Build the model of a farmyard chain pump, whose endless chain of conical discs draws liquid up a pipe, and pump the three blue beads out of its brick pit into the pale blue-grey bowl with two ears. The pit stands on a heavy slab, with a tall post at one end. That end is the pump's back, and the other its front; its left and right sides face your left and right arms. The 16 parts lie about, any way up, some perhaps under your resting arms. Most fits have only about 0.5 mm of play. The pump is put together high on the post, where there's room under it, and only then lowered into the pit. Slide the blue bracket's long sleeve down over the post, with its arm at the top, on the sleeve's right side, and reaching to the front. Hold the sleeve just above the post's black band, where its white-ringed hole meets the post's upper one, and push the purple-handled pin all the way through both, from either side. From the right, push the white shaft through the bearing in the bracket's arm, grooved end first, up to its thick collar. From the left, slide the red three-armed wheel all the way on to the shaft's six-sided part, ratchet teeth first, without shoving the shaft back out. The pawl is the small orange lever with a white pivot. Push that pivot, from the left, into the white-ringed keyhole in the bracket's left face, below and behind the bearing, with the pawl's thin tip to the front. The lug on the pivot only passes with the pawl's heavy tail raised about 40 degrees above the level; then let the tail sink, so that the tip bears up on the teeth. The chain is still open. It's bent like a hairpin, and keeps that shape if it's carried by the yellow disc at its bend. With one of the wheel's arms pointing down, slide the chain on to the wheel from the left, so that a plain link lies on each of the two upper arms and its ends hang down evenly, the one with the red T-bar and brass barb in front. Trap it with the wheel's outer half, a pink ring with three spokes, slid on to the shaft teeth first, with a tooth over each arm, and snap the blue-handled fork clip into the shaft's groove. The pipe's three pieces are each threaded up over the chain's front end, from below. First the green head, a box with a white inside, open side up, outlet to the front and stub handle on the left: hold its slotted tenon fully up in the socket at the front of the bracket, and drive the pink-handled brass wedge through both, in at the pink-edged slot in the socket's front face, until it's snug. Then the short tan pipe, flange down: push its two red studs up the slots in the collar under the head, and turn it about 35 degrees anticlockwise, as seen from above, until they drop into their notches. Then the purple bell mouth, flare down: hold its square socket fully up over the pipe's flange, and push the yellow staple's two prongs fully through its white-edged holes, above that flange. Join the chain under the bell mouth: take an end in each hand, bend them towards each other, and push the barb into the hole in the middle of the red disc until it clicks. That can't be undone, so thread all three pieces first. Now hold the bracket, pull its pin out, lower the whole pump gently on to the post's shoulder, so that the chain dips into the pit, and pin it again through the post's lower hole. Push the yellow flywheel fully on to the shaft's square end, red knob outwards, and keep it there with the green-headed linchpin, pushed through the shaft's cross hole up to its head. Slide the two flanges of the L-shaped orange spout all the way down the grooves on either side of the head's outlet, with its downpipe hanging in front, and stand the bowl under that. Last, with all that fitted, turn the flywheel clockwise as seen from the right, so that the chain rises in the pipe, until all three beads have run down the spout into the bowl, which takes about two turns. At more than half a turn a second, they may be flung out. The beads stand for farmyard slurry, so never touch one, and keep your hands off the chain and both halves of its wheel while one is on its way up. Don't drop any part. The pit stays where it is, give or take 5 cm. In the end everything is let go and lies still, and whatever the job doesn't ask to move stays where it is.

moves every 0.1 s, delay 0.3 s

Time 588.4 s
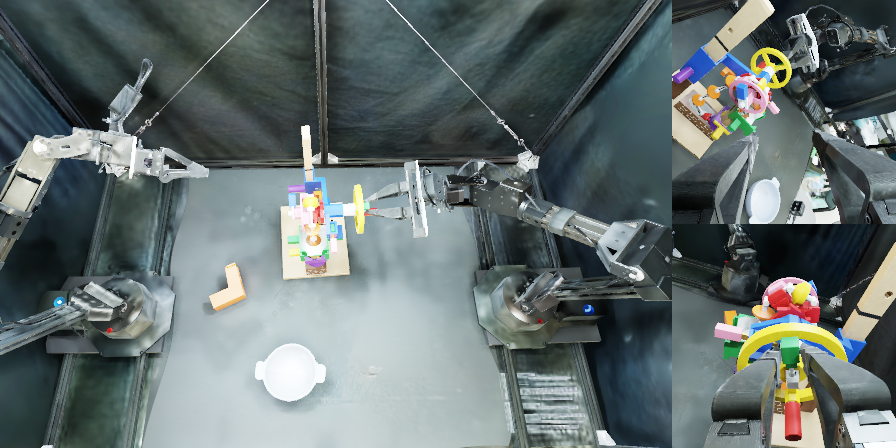C565 R515695351403518486482475595013 L444657345591541511540426446042

R499506502
R499505502
R499505503
R499506503
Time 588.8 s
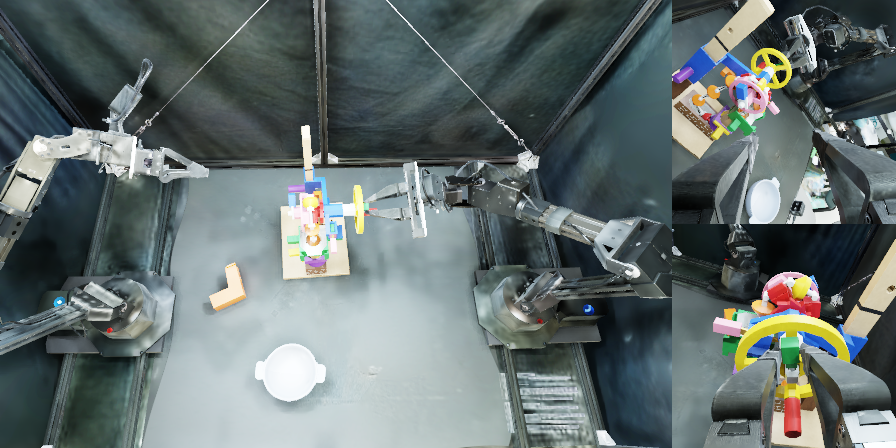C565 R515696352403518486482475595013 L444657345591541511540426446042

R499507503
R500506503
R500505503
R500505502
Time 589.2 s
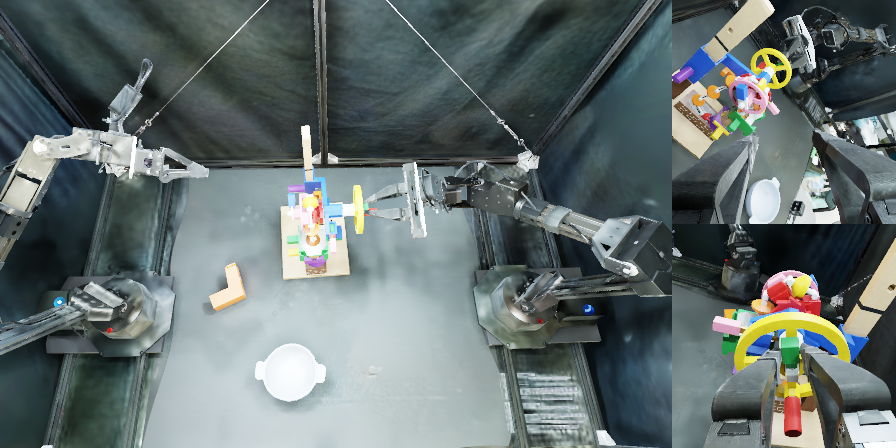C565 R515697352402517486482475595013 L444657345591541511540426446042

R500505503
R500505503
R500504502
R500504502
R500504502
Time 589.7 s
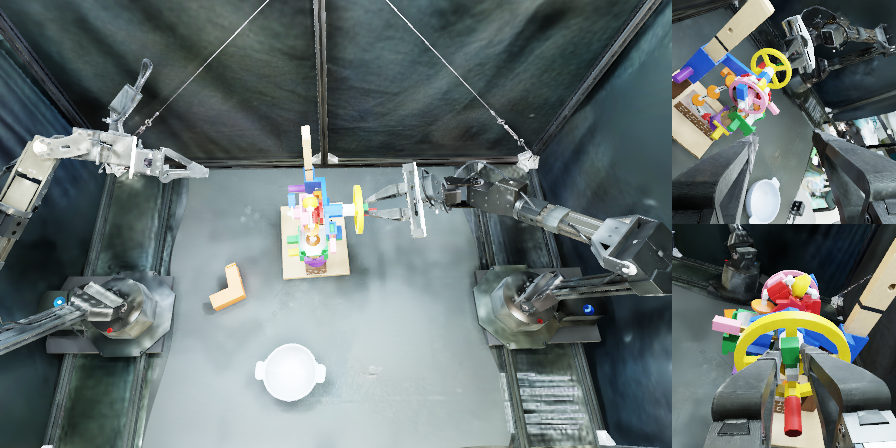C565 R515697352402517486482475595013 L444657345591541511540426446042

R500503502
R500503502
R500503502
R500503502
R500504502
R500505502
R500505503
R500507503
R500506503
R500506503
R500506503
